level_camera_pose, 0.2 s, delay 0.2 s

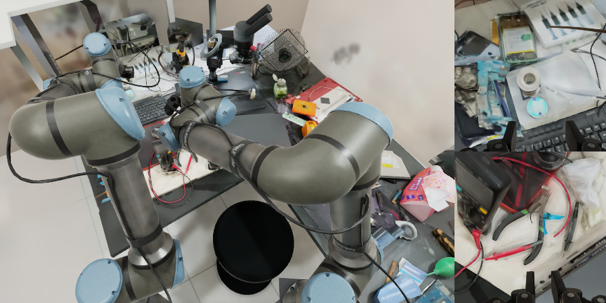R -111 844 631, -7 100 4, 47 0 89, 20. L -429 800 905, -10 86 49, 98 0 20, 52. Camera 965, 1 83 56, 100 -2 0
R472711408493600504547500589020 L393700476490586549598500520052

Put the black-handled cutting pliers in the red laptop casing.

R465713405490599504539500592020
